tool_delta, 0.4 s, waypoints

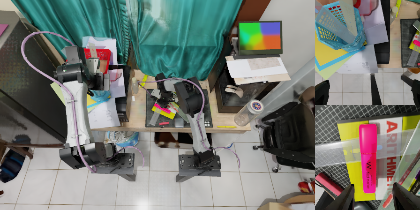R 53 994 517, -5 100 3, 49 0 87, 41. L -258 645 434, 0 89 46, 100 1 0, 90. Camera 1081, 1 89 46, 100 -1 0

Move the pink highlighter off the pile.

R507497515501498501499
